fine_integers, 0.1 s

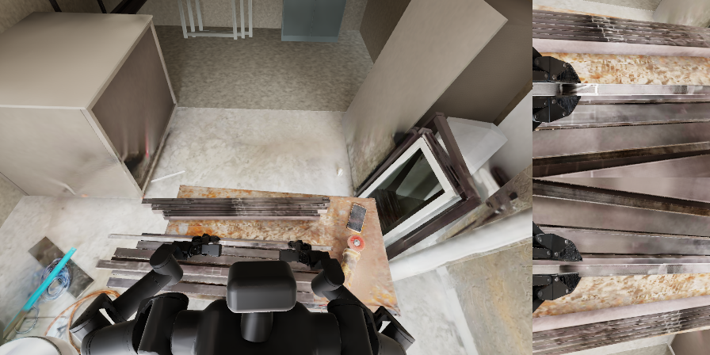R 413 -130 79, 50 33 -80, 85 -2 52, 17. L 417 214 82, 48 -36 -80, -85 2 -52, 17. Camera -85 -14 1231, 62 1 -79, 3 -100 2
41298,-13030,7934,19365,20848,9180,1734,41742,21413,8235,-18964,21424,-9435,1721

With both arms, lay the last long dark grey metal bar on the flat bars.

38462,-11432,7042,19239,20742,9320,360,39409,22933,7063,-18747,21481,-9403,368
